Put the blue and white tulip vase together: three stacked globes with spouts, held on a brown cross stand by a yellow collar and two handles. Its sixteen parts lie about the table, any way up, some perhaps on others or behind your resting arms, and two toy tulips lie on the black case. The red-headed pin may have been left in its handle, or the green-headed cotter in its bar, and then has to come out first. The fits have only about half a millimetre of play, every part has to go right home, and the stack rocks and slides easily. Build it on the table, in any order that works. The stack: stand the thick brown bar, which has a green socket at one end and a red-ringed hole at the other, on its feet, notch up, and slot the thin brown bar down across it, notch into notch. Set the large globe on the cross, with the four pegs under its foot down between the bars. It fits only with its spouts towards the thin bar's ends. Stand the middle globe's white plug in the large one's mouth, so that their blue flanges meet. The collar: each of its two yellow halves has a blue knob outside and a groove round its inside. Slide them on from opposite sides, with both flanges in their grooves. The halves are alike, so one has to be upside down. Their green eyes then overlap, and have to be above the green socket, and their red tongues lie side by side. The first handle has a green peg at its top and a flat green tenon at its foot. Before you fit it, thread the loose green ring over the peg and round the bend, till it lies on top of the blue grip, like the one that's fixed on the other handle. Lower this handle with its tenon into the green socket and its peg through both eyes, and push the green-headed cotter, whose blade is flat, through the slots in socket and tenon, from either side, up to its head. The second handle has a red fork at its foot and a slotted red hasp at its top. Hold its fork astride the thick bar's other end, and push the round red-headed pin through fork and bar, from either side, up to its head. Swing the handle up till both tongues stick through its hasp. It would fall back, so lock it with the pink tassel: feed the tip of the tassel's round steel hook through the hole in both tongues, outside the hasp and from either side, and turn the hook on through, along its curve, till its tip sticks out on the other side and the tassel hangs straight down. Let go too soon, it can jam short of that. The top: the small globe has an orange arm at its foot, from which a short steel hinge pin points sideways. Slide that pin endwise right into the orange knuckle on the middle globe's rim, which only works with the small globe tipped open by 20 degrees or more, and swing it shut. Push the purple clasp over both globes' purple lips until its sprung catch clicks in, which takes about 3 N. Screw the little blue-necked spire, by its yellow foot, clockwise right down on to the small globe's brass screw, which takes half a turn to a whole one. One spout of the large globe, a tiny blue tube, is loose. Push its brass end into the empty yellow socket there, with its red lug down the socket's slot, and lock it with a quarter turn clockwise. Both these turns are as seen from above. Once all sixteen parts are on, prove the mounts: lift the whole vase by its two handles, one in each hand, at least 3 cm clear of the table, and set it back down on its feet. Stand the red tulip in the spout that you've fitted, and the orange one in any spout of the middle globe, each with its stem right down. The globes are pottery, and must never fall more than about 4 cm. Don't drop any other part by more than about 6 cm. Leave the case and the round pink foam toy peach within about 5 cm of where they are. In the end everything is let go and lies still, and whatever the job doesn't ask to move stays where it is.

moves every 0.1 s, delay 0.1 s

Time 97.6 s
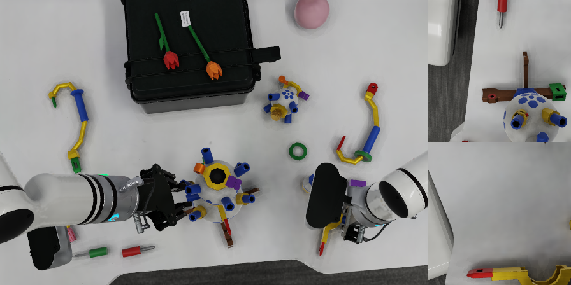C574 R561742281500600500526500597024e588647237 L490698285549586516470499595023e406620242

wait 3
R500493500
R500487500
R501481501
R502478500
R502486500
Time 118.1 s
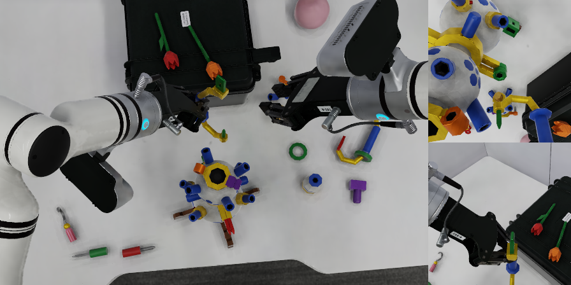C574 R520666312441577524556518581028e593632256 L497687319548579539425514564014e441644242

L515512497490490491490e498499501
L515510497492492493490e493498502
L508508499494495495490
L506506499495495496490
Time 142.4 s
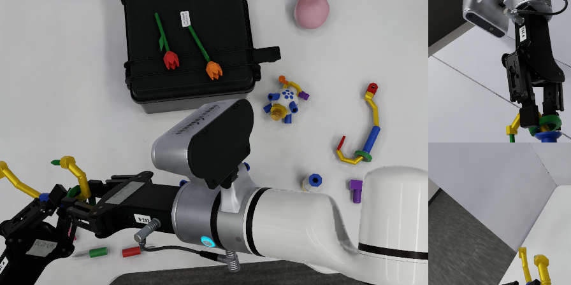C574 R465642275418554518552559562033e574632262 L461647278555472579556582490014e434641173

R500500500500500500512
Re502495503
R504497499e505493505
R508494498
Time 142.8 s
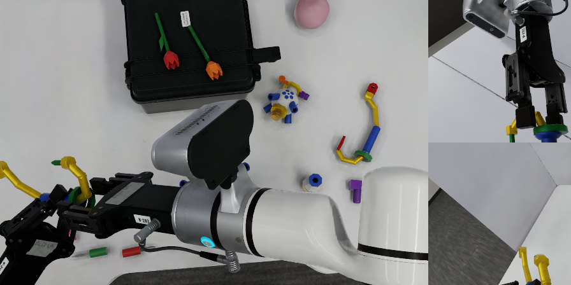C574 R465642275418554518552559562045e575631263 L461647278555472579556582490014e434641173

R511492498
R513493497
R515492497
R516491497 Le494498500
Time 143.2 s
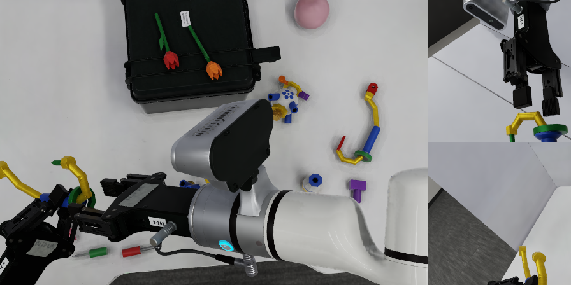C574 R470639274417553518552559562045e578629264 L461647278555472579556582490014e434641173

R513495500502497497500 Le494498500
R510499503505493495500
R510500507508489494500
R512498509510487493500
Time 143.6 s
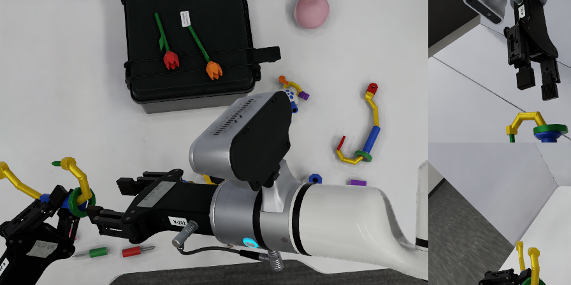C574 R474637274418556515549553570045e582625266 L461647278555472579556582490014e433640173

R515498511512484492500
R516498512514480492500
R517498513513480492500
R517497512512480493500
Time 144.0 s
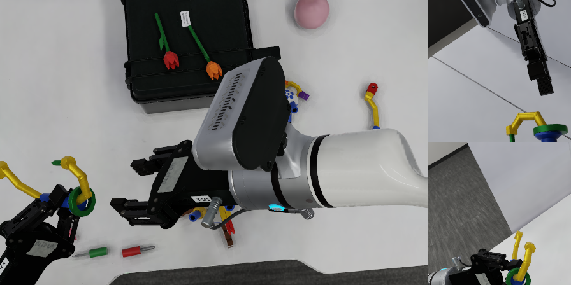C574 R480637278422562505531532590045e587617269 L461647278555472579556582490014e433640173

R517497511512479494500
R517497511512478494500
R517497511512478495500
R517496510512477496500
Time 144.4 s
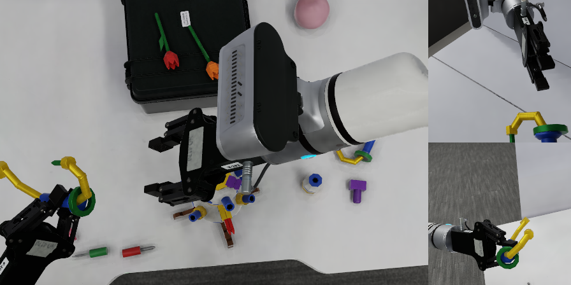C574 R486636282427568493500510599045e587609272 L461647278555472579556582490014e433640173

R517497510511477496480
R516496510510477497480
R515495510510477498486
R515495509510477499500 Le495498500
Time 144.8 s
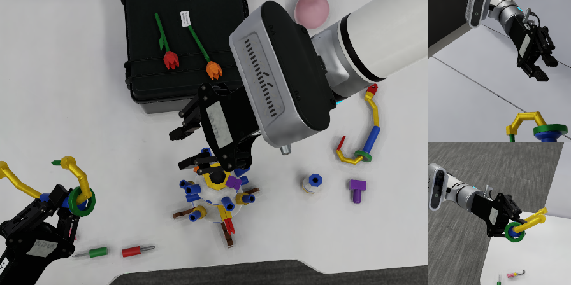C574 R493635287435573481465493594027e583602275 L461647278555472579556582490014e433640173

R513495508508479500500 Le495498500
R511496507506481500500
R509497505505484500500
R508497504504487500500
